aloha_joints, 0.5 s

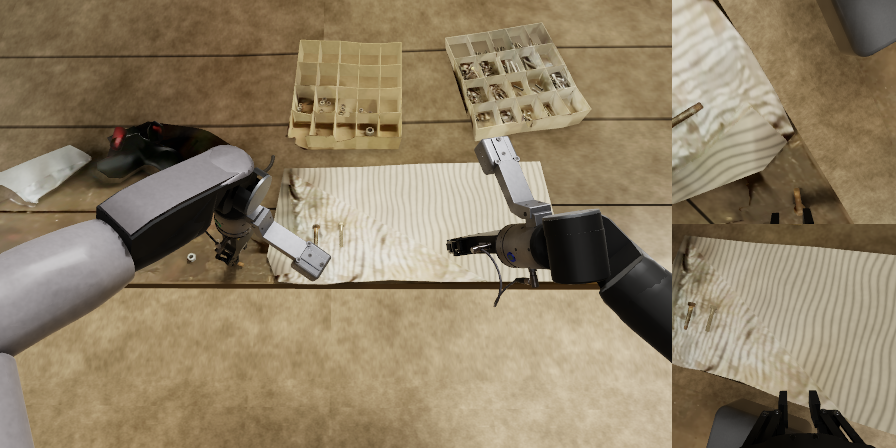R joints 70 58 -72 -99 127 52 -43, 505 -185 111, 40 28 -87, 24 -95 -20, 20. L joints -102 21 128 -70 -20 13 -66, 526 182 34, 9 17 -98, -88 48 0, 22. Camera 156 -7 858, 46 2 -89, 1 -100 -2
[-1.775, 0.375, 2.241, -1.216, -0.341, 0.232, -1.148, 0.31, 1.223, 1.020, -1.251, -1.735, 2.217, 0.907, -0.756, 0.28]

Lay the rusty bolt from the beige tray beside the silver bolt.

[-1.774, 0.390, 2.244, -1.228, -0.356, 0.294, -1.143, 0.32, 1.223, 1.020, -1.251, -1.735, 2.217, 0.907, -0.756, 0.28]
